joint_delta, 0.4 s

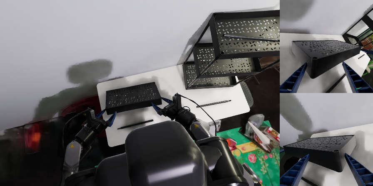R joints 28 -34 13 -119 102 -20 60, 295 -145 159, 72 53 -43, 30 -81 -50, 84. L joints 20 35 -10 -110 -81 -35 -43, 302 143 158, 61 -68 -40, -43 -71 55, 84. Camera 132 5 1160, 23 -6 -97, -24 -97 0

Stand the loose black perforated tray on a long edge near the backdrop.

R481510506499522491514498 L503495514503521490523498
